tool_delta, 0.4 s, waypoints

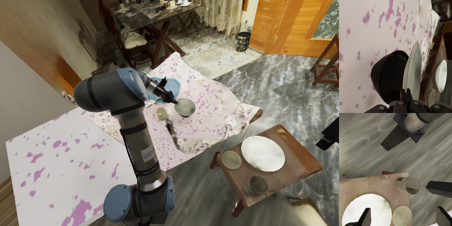R 372 433 173, -31 91 -27, -89 -37 -26, 87. L -93 671 656, 72 59 -37, 53 -80 -27, 3. Camera 785, -15 75 64, 98 20 0

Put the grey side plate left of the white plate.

R500500500500500500501 L563567604502488508497
